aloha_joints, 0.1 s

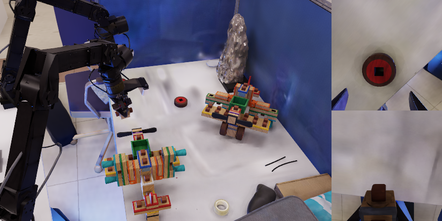R joints 40 121 104 -62 9 44, 355 -24 87, 20 0 -98, -6 -100 -2, 31. L joints 3 113 89 -54 11 57, 414 268 67, 14 -22 -97, -85 -53 0, 70. Camera 161 -819 740, 31 71 -63, 92 -40 0
[0.046, 1.975, 1.553, -0.948, 0.187, 0.990, 0.80, 0.697, 2.114, 1.814, -1.080, 0.155, 0.769, 0.35]

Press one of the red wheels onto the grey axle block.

[0.037, 2.013, 1.519, -0.876, 0.184, 0.980, 0.81, 0.697, 2.114, 1.814, -1.080, 0.155, 0.769, 0.00]
